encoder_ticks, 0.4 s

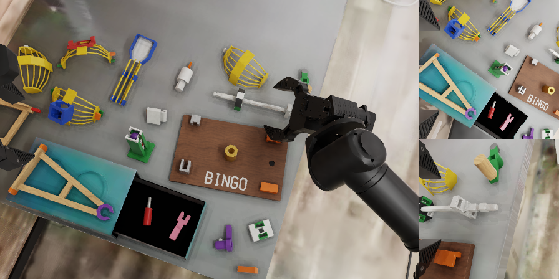R joints -39 -34 44 -102 -162 -51 -53, 574 -112 48, 46 40 -79, -89 25 -39, 89. L joints -113 77 -94 -107 17 49 -92, 435 363 272, 7 -25 -97, -96 -27 0, 108. Camera 154 42 1013, 33 0 -94, -1 -100 0
1602,1663,2548,892,204,1466,1443,89,762,2925,975,831,2245,2602,1004,108

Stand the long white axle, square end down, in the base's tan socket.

1613,1696,2530,923,243,1485,1426,32,762,2925,975,831,2245,2602,1004,108
